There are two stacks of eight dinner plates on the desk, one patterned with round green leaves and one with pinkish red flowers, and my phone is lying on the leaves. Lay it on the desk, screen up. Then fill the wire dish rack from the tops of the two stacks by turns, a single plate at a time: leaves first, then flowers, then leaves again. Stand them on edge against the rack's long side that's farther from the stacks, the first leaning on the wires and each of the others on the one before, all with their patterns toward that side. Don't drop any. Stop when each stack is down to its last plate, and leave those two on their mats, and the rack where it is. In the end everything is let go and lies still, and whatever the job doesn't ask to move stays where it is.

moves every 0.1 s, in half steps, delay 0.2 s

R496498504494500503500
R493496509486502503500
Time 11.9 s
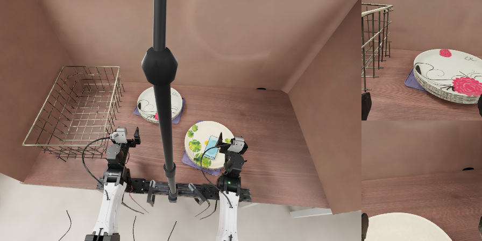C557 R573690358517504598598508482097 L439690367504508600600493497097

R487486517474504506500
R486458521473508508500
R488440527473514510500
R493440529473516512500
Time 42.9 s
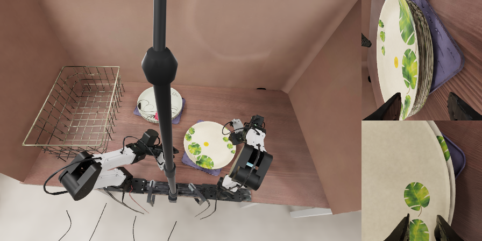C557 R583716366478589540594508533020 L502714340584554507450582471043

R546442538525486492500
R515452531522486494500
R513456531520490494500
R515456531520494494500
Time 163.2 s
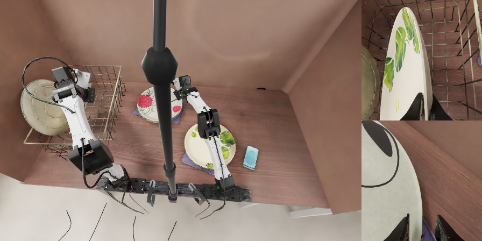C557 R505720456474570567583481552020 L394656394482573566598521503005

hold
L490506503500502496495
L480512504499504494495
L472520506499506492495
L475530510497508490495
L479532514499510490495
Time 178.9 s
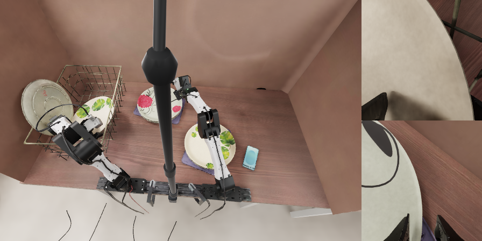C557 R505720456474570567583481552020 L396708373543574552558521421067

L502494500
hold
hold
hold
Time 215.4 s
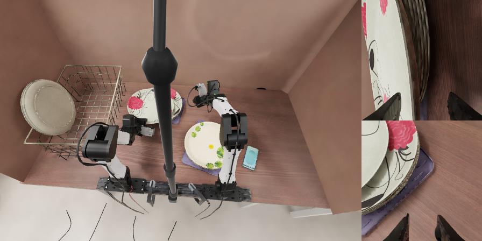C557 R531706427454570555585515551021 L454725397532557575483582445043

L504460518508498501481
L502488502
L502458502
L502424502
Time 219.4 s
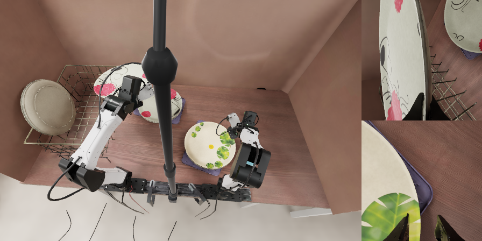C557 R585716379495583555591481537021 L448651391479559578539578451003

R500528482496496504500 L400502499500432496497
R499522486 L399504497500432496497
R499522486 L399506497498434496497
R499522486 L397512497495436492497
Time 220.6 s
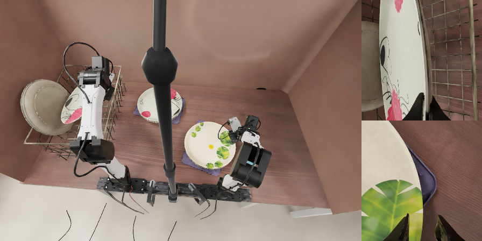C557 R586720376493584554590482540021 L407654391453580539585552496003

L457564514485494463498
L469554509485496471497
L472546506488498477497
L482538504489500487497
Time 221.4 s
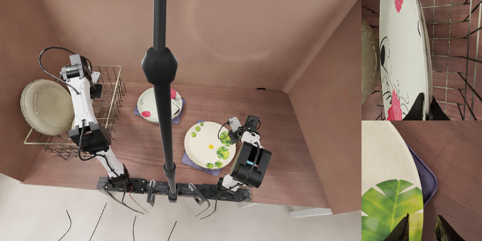C557 R586721376493584554590482540021 L397663395474591532597526503003

L483530493486500499497
L487528493488500499497
L491520495490500501497
L494508497
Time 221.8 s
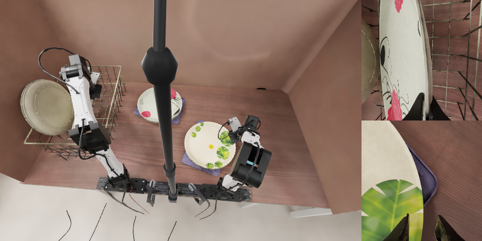C557 R586721376493584554590482540021 L396664394476592530597525502003

L498506496
L498504496
L498504496
L498504498
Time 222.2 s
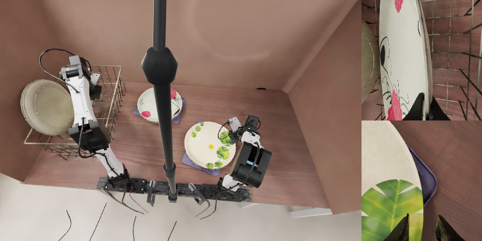C557 R586721376493584554590482540021 L396666394476593528597525501003

L498504498
L500504500
hold
hold
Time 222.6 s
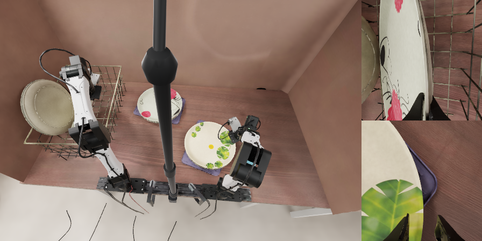C557 R586721376493584554590482540021 L395666394475593527597526501003

hold
L492510499500500498497
L482518498500498496497
L476524498
L476522502501500494497
L484520503503502492497
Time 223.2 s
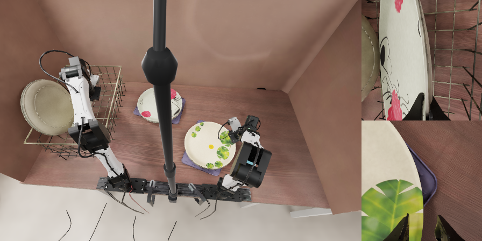C557 R586721376493584554590482540021 L393668393475593525597526502003

L488518505503504492497
L493512507503504494497
L499504508504504496497
L497500508504504496514
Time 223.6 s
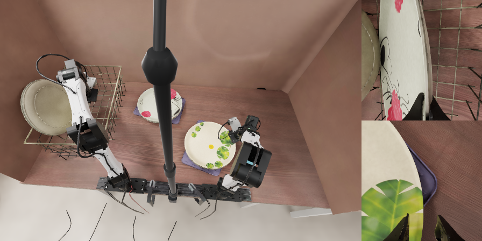C557 R586721376493584554590482540021 L390671393477594525597523503003

L491498509504502496512
L475484510505506508517
L461472512506510518509
L447460511505512528515
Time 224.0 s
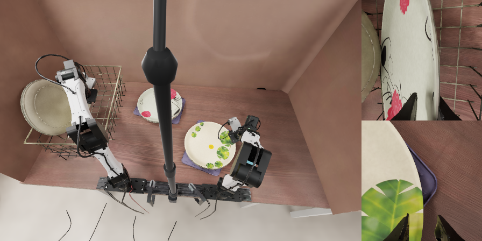C557 R586721376493584554590482540021 L389671393477594524597524501017

L437450510505514534510
L430448508503514538515
L426448507502514540510
L422448503500514540515
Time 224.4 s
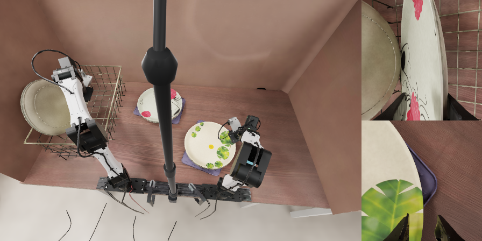C557 R586721376493584554590482540021 L382666394466590529593536497035

L418448499498514540510
L418456499498514540515
L420466501495514539510
L423480497493514537515
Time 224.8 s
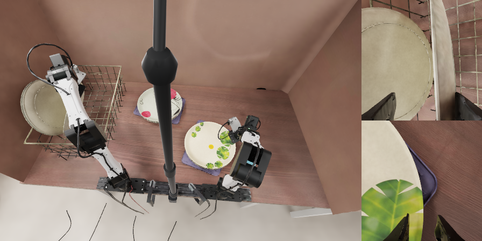C557 R586721376493584554590482540021 L370658396450580534583555492055

L429492492491514533511
L433496488491514531515
L437486488493516531510
L445476489495516531513
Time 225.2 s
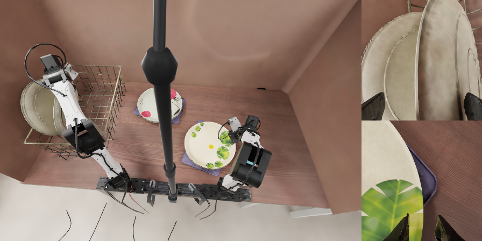C557 R586721376493584554590482540021 L356655398437568537569571488075

L453472490497516530508
L461474491499516528500
L467476491498516524500
L485480491497514516500
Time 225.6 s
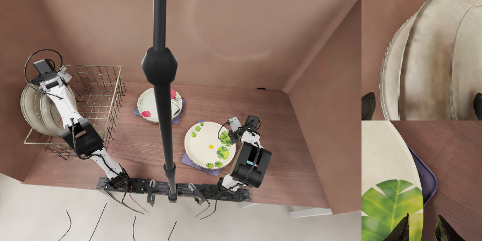C557 R586721376493584554590482540021 L344654399428556540555582484089

L489482493499514514500
L492478497501514514500
L494478497503512512500
L496480498505512510500
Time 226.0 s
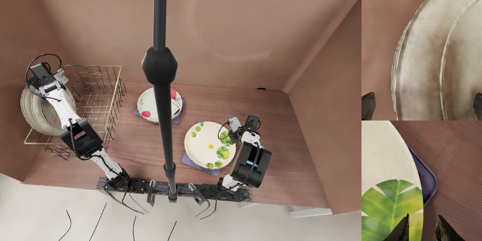C557 R586721376493584554590482540021 L338654398423549541545587480089

L500482502505512508500
L500482500505514508500
L504482502507512505500
L504484502505512506500
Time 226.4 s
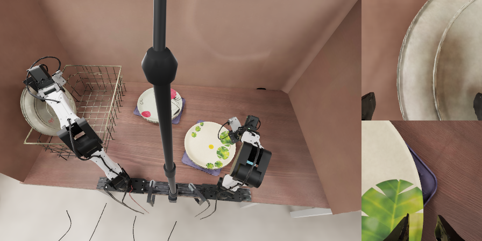C557 R586721376493584554590482540021 L334653397421545541539589478089

L502482502507512505500
L506482501506512503500
L510484501506510501500
L514484503506510499500
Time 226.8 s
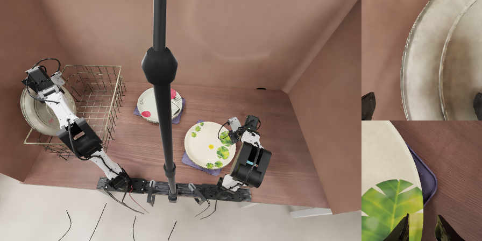C557 R586721376493584554590482540021 L332653397420542542536591478089

L514482505506510499500
L514482505506510499500
L514482505508510499500
L514482501506508499500
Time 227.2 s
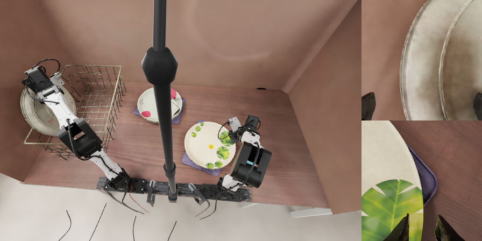C557 R586721376493584554590482540021 L332653397420542543535591477089

L510484499506506501500
L504492500
hold
L498508502
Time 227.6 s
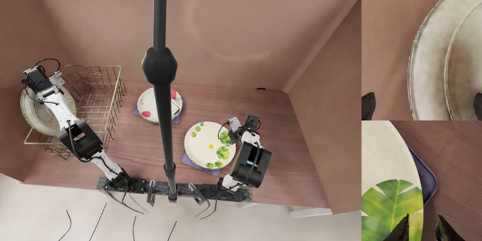C557 R586721376493584554590482540021 L334650397421540547534592479089

L498506500
L498504500
L498504500
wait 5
R500514500 L513502491
R500528500 L529500483
R500534496 L563494466498504500500
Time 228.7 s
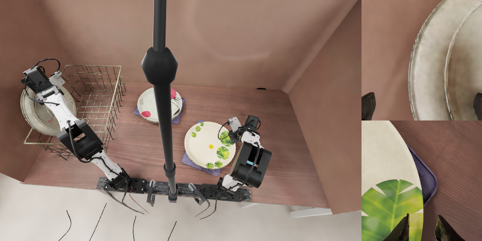C557 R586721376493584555590482540021 L334651397422540548534592479089

R497532494 L590474456502508502500
R500522496 L621468457502524502500
R500520498 L640476467502538500500
R500518496 L646496475498550498500
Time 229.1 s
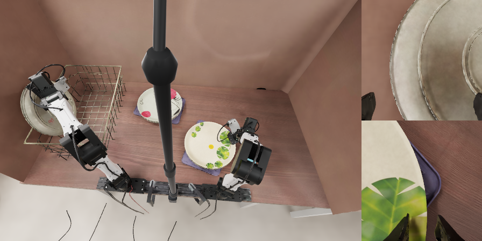C557 R586725376493583555590482540021 L342653390423543548535590476089

R499518492 L649510483493556495500
R491522487 L651516486493560495500
R482524484494502501500 L654514488493560495500
R476526478492502503500 L656512488495562494500
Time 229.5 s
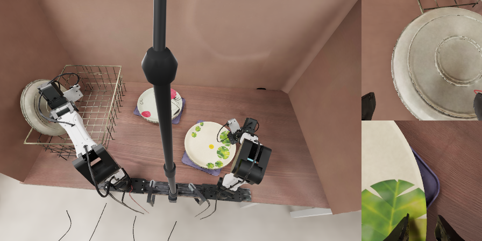C557 R586725377492582557590481540021 L364652382435544562531590469089

R472526474488502505500 L653512486495562494500
R467524473483502516500 L653514484495562494500
R467520473480504526500 L655514482495562494500
R461518471477502536500 L655514480495562494500
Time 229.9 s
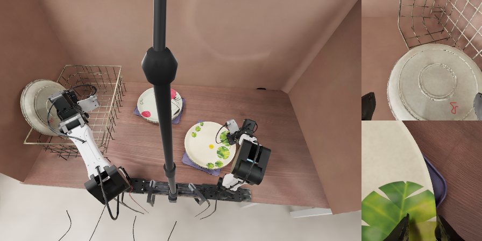C557 R584726377491582557590482540021 L387653377456548576523588458089

R458518476476500544500 L653516478495560494500
R454516478480498542500 L647520477495560494500
R450516478485498533500 L642524475495558494500
R448514477490498525500 L636530472493558495500
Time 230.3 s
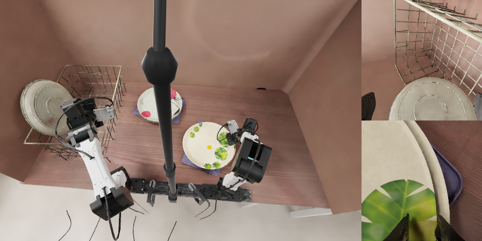C557 R581727374481585550592497539021 L410655372481550584512586451089

R446514477491498517500 L634534470493556493500
R441514473491498515500 L626540469491556493494
R439514469491496513500 L621544465491554493494
R453512474493498509500 L617550463491554493492
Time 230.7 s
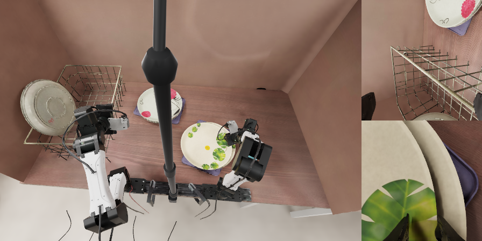C557 R577727373475584548592506538021 L431659366507552585498586448088

R466512479493498507500 L613554462491554493495
R485504485493498507521 L607558460489552493492
R495496492492498505521 L605558460489552493494
R498476500496498504512 L601558461491552493492
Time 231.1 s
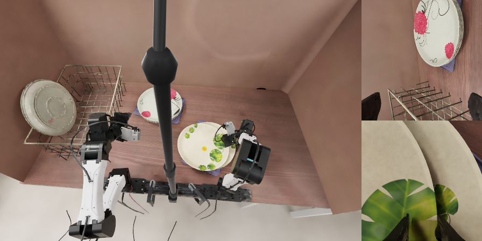C557 R573728370472584546592509538027 L450667360532554578485584448078

R501454512 L599560459491550491494
R524426524510496499500 L597562457491550491491
R547406528514496497500 L596564455489552491494
R577398535518496494490 L596566451487552493491
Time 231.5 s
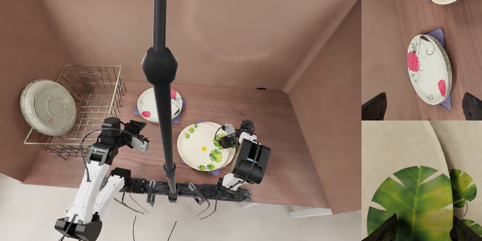C557 R572728366469587539592516537044 L465677355554555564472583452067

R596400538520494494490 L596566449485552493493
R612416536518490496482 L594570449484552495491
R617434530516488497486 L592574450484552495494
R579454527516488497493 L591576446484552495491
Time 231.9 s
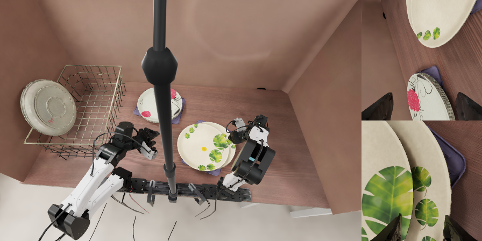C557 R585715368470587540593516534031 L480687349571554546462584461056

R536466525516486495500 L591578442484554497494
R504474520512488497500 L579584445484548499493
R498478518510492499500 L568590450486542499500
R500478518510494501500 L542586458488530501500
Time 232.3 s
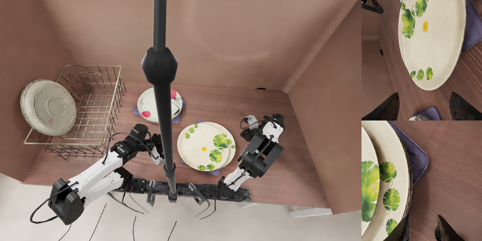C557 R597711370471586542592514536021 L495698344581553524455584468045

R497478516508494501500 L525576466488520503500
R499482514506496501500 L514558473490512503500
R499490510 L508548477492510503500
R500496504 L506532479492508503500
